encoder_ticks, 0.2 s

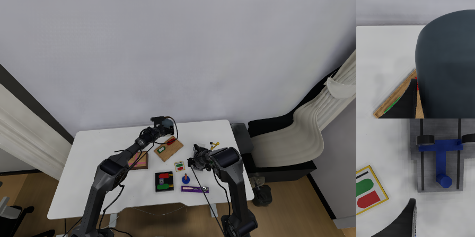R joints 19 123 -53 -26 17 63, 335 -211 77, 19 -6 -98, -31 -95 0, 86. L joints -31 140 -113 13 27 -38, 537 -21 204, 59 -29 -75, -15 -96 25, 89. Camera -44 -66 1058, 61 -4 -79, -9 -100 -2
2262,3448,1444,1748,2238,2769,86,1693,3642,759,2196,2357,1613,89

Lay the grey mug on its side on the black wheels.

2267,3455,1436,1749,2237,2771,86,1693,3642,759,2196,2357,1613,48
